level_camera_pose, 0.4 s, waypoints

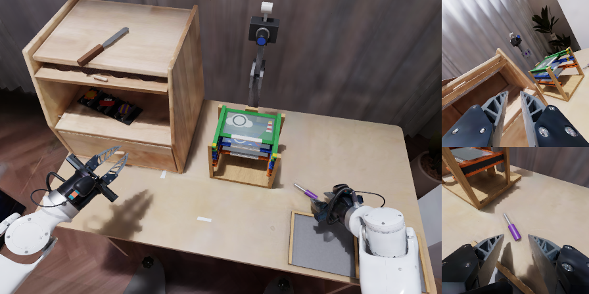R 308 815 354, -28 70 65, 92 -1 40, 44. L -252 608 385, 61 0 79, 65 57 -50, 19. Camera 861, 0 83 56, 100 0 0
R577704338472570565592499540044 L437652346561500579565557450019

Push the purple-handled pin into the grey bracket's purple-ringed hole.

R577708344446571546564500577044 L437652346561500579565557450020
